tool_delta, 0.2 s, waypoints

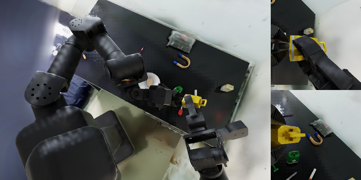R 224 572 78, 7 61 79, 47 68 -56, 40. L 187 589 89, 88 48 -3, -13 19 -97, 14. Camera 808, 0 98 21, 100 0 0

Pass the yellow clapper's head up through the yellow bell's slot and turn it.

R499500502500500500460 L496500499500500500486
